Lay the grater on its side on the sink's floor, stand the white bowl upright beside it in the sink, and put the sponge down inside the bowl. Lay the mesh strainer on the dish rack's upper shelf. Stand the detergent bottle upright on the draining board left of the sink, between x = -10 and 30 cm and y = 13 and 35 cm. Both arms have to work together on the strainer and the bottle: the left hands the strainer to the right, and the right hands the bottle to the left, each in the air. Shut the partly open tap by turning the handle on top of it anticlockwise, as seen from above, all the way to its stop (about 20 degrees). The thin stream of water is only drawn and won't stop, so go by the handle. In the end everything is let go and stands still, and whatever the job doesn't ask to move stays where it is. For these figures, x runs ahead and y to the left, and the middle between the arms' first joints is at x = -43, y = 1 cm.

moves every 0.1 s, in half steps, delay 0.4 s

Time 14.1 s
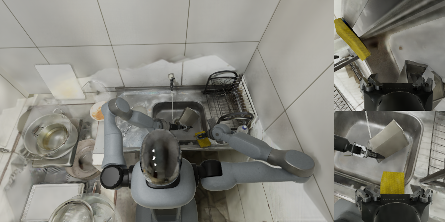C558 R560794386486592537594501534092e634693300 L540816410584550522446575537084e427703382

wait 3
L478490492
L457482481
L422462470496498501500e416464475
L403446460494494502500e395448461
L406428473485474504500
L422416476477460506500
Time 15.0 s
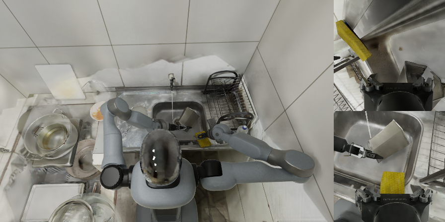C558 R560794386486592537594501534092e634693300 L536815409584550523445575537084e422700381

L432410480472454507500
L437410482472454507500
L431414484474454506500
L423416490475454507500
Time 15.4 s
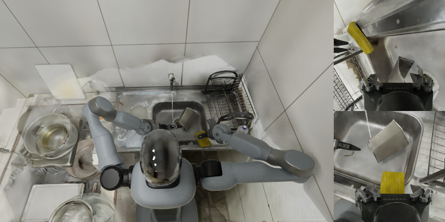C558 R560794386486592537594501534092e634693300 L516802405577555532437576519084e404688371

L405428494475456507496
L392432500477456506500
L376456502479460506491
L373470507484466505493e422512396
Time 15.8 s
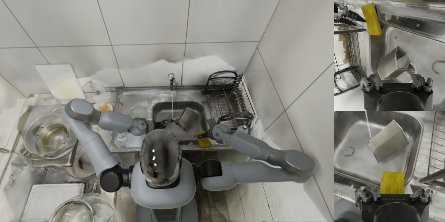C558 R560794386486592537594501534092e634693300 L500786404559568544433571479084e389675355

L365486508484470505489e424530399
L368488511485472504492
L363490518488472504489
L360490517488472504493
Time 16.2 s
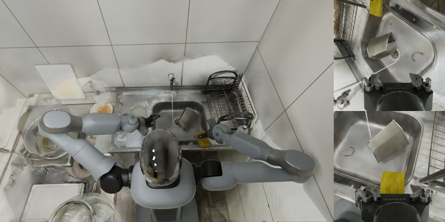C558 R560794386486592537594501534092e634693300 L475776404541578548440562450076e375670334

L362492516487472503489
L361490519487472503492
L359490519488472504489e469558443
L357490520488472504493e475556453
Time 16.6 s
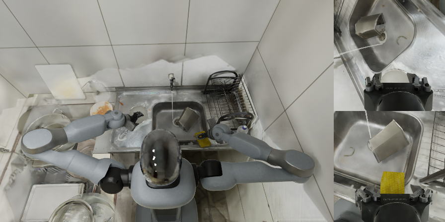C558 R560794386486592537594501534092e634693300 L448775405529584545449554433064e363678316

L361492519487472503490
L357492520488472504493
L356500516491476505491
L355506511493480503494
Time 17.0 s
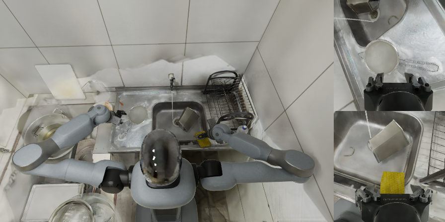C558 R560794386486592537594501534092e634693300 L420774407518590541462544419052e357687304

L363518505496488501500e492536473
L367526504499492498500e494522474
L402526502
L426516503
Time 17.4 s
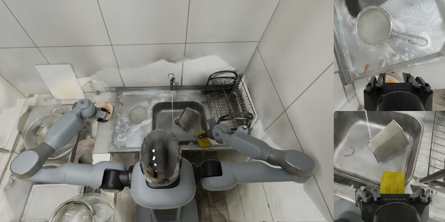C558 R560794386486592537594501534092e634693300 L392775409509593535474537411042e355692298

L464504503
L483500501
L497496503
L497498503
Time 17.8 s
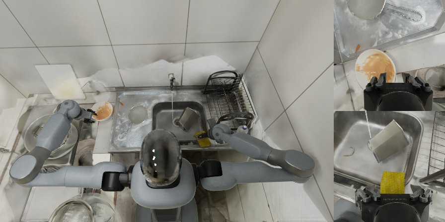C558 R560794386486592537594501534092e634693300 L373780410509593535477536410041e355695295

L497498503
L497498503
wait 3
L499518506
L502538512
L505558516
L505562522
L504554517
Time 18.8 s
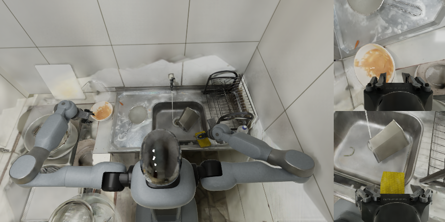C558 R560794386486592537594501534092e634693300 L370780410508593536477536410041e354698295

L506542513e499616508
L503518507500500500460e503568503
L504502505502500499460
L500496503501500502471
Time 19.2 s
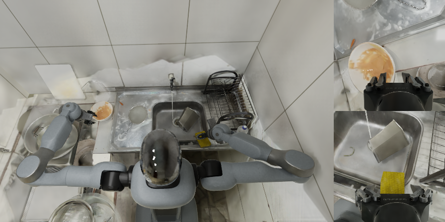C558 R560794386486592537594501534092e634693300 L371792414508593535476536410041e353710298

L502502499500500500491e500508500
L504498502502500499494
L503498500500500500494
L503498500500500500494
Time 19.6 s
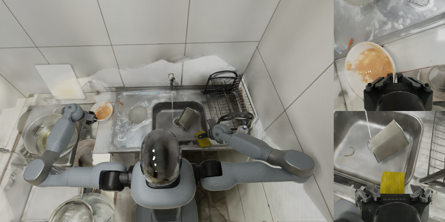C558 R560794386486592537594501534092e634693300 L371795415508593535476536410007e353720299

L504480502
L503462500
L504426502e499458498
L504400502e499440496
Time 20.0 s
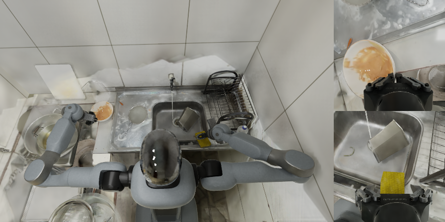C558 R560794386486592537594501534092e634693300 L371795415508593535477536410007e353720299

L503390500
L508396501e505408496
L508422504e508388494
L506436501e510368490
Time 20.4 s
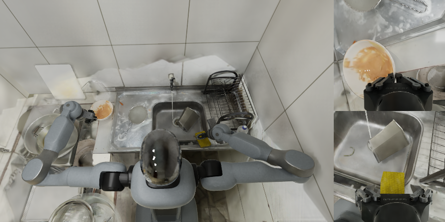C558 R560794386486592537594501534092e634693300 L372783414508594534477535409007e352717299

L504450502e510368487
L501464504e509370485
L500478503e510372484
L500486503e510374484
